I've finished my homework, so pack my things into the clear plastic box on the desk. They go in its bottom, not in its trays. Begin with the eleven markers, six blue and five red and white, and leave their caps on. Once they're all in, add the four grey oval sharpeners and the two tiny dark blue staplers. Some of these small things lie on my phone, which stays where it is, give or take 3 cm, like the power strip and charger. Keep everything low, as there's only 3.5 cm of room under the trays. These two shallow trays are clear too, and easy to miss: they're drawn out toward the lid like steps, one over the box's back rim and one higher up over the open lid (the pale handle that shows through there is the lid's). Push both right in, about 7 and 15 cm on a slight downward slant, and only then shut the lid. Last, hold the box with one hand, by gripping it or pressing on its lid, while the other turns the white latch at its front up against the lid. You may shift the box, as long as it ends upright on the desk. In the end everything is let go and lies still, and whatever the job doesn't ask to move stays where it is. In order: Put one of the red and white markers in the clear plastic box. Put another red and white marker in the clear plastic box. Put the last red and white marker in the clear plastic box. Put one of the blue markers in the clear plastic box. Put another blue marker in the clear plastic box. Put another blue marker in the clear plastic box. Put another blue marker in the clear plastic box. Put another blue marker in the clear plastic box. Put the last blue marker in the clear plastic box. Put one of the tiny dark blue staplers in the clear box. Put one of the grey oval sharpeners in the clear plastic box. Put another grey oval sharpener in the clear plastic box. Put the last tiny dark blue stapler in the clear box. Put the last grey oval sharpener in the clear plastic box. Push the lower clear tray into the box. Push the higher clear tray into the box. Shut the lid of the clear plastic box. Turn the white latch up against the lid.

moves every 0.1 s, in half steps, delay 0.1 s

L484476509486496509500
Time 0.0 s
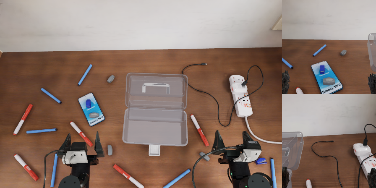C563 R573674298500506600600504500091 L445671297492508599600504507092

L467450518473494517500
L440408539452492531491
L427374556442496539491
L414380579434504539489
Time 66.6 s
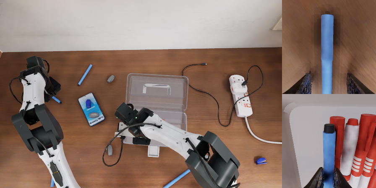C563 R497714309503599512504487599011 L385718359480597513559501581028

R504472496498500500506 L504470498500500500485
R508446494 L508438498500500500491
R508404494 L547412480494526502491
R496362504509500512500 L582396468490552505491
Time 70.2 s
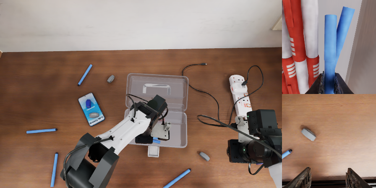C563 R574679281499599515600502498039 L499712304496600500496500400011

L502498492
L500496494
L500496496
L500496500
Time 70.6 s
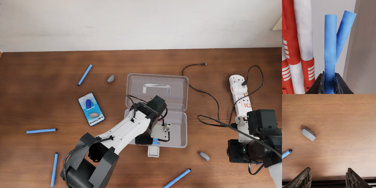C563 R574679281499599515600502498039 L500713303497600498496498400011

L500494502
L500494502
L500494502
L502494502
L500494502
L500496502
L502496502
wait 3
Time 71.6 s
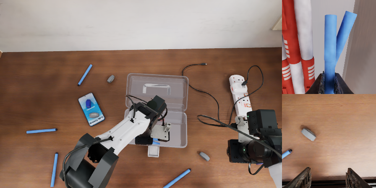C563 R574679281499599515600502498039 L500712303498600498496498400011

L500498506507502490491
L499496510513504479491
L499496514517506471491
L501496514516508469491
L503500510516510467491
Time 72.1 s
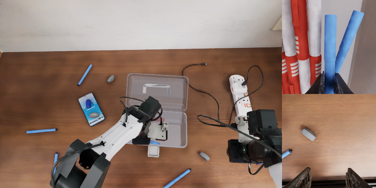C563 R574679281499599515600502498039 L499712304506600506496506400011

L504502508514510467491
L505502512519510477491
L505502516521508485491
L505504518524506493491
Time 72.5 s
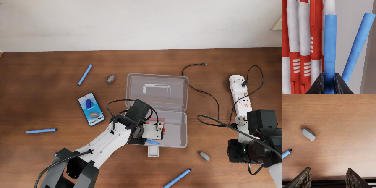C563 R574679281499599515600502498039 L499711307523596518495519402011

L501506520526504497491
L499506514518502501491
L494506506508502504491
L496504504504502504491
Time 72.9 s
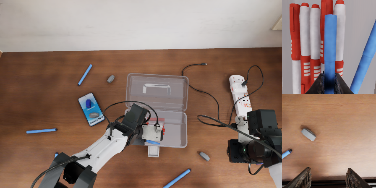C563 R574679281499599515600502498039 L500711310528591530494532406011

L498502506
L500502506
L500502506
L498502504
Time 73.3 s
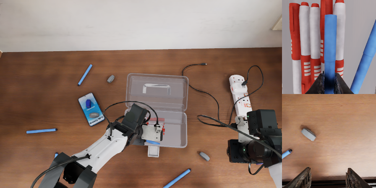C563 R574679281499599515600502498039 L499711310528591530494533406011

L498504500
hold
hold
hold
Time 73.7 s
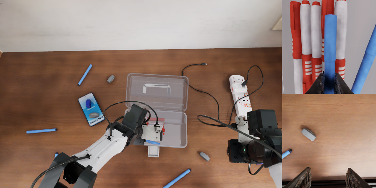C563 R574679281499599515600502498039 L499712311527591531493534406011

hold
L502502500500500500514
L502502500500500500510
L500502500500500500507
hold
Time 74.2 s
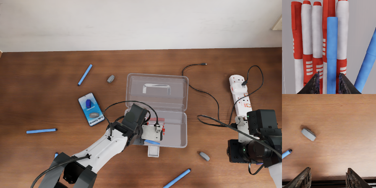C563 R574679281499599515600502498039 L499711311527591532493535406021

hold
hold
R484508493498476496500 L498490492496498504500
R467516486496454492500 L495480486494498506500
R441530475493418486500 L501478484491494514491
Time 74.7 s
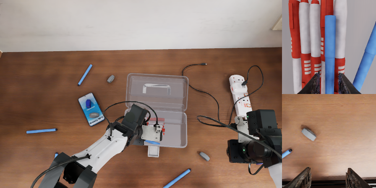C563 R573679281498599516600501502039 L498712309526592530493532406021

R426546464489394483500 L518474493493492518491
R420554458487378481500 L528474503495490522492
R420554460489372481500 L522488503491486526500
R420554462489370483500 L516502499489484529491
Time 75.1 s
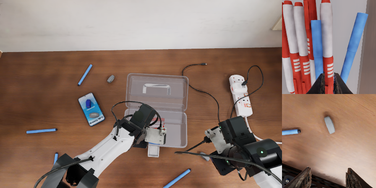C563 R561684276498599510584497554039 L500710305514596523490524404008

R422554462489370483500 L516502501489484529494
R422558460487368483500 L512498507497486518500
R422558458487368485500 L511496513502490508500
R422558458487366487500 L503494512502492504500
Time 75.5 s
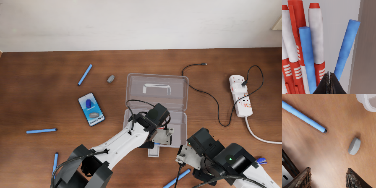C563 R546690272499600505529496595039 L502711303500599517491517402000

R424558456487366489500 L505496510500494502500
R436570459489380491500 L504496508
R448582461488394493500 L504498508
R474598467488430493500 L504498506
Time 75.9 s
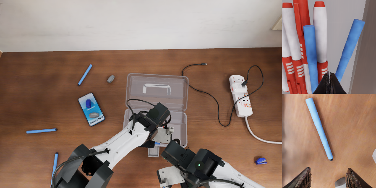C563 R532699268500600503466498594039 L502711304499598517493517402000

R495606472490458495500 L504498504
R509598474490478495500
R513584473490488493500
R511556473490492495500
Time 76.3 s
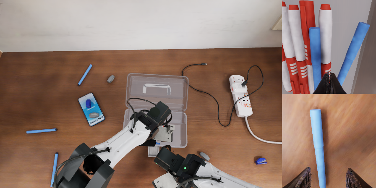C563 R529713268500600502447499585039 L503711305499598518494518402000

R509534476492492494500
R507520478492494496500
R505516480492494496500
R505516480492494496500
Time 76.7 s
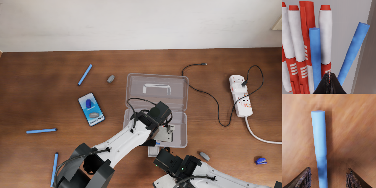C563 R529717267502600501446500584039 L503711305499598518494518402000

R505516480492494498500
R505514484494496498500
R503508490
R500504494
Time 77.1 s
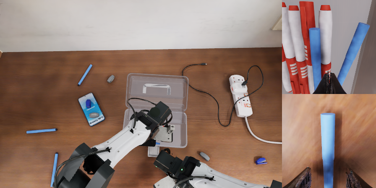C563 R530718265503600498445503583039 L503711305499598518494518402000

hold
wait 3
L500510494496500500500
L499522490492500500500
L499528490490500501500
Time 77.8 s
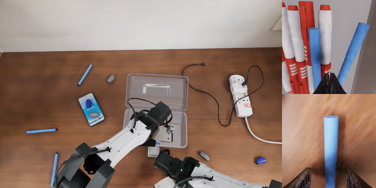C563 R530719264503600498444503583039 L503711305499599517494517402000

L497530490492500500500
L500528492494500498500
L500526492
L500522492
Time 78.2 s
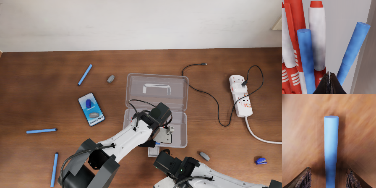C563 R530719264503600498444503583039 L502715305497599515494514401000

L497518488
L495516484488500499500
L495516480482500499500
L497514478478500499500
